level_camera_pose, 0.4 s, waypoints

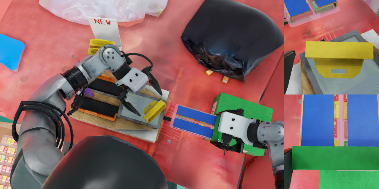R 209 657 68, -55 82 17, 30 0 95, 73. L 18 647 139, 61 47 -64, -72 0 -69, 80. Camera 788, 0 97 25, 100 0 0
R552664267445582517530500595073 L504662285561547436428500431080

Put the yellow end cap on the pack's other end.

R552664267445582517530500595063 L509669280560547435427499432081
